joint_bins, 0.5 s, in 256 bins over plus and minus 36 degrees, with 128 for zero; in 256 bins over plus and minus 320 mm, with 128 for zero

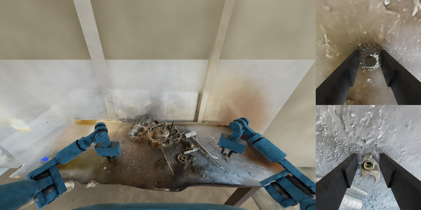R joints 144 -65 50 74 48 -107 -120, 515 -497 22, 1 1 -100, -53 -85 -1, 36. L joints -123 -73 141 -105 -38 111 -58, 470 322 19, 0 0 -100, 1 -100 0, 33. Torso joints 330. Base. Camera 53 2 697, 87 0 -49, 0 -100 0

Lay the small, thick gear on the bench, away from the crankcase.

128 128 128 128 128 128 128 102 128 128 128 128 128 128 128 176 128 128 128 128
